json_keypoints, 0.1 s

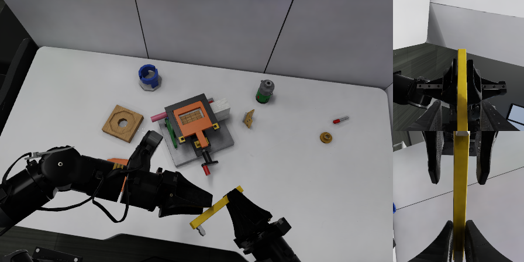R 198 -93 351, 69 71 12, 16 -31 94, 10. L 181 -38 371, -2 -95 -31, 16 -31 94, 34. Camera 101 -46 870, 38 6 -92, 16 -99 0
{"right": {"points": [114.4, -178.6, 337.5, 195.4, -88.9, 337.5, 200.1, -98.0, 365.2]}, "left": {"points": [183.5, 75.6, 408.5, 185.1, -46.8, 396.2, 176.5, -30.0, 345.7]}}

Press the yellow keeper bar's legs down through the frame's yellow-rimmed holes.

{"right": {"points": [114.4, -178.6, 337.4, 196.2, -90.4, 342.0, 199.4, -96.5, 360.7]}, "left": {"points": [186.0, 65.4, 406.6, 189.8, -56.9, 394.4, 181.4, -40.2, 343.7]}}
